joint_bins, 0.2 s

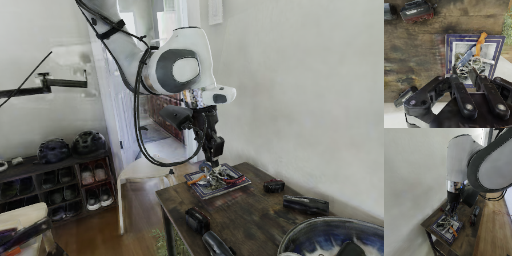R joints 9 22 2 -125 -8 155 20, 580 117 109, 12 -2 -99, 4 100 -1, 28. Camera 296 -387 404, 39 86 -32, 90 -44 -7

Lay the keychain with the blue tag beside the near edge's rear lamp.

129 115 128 106 125 139 131 1
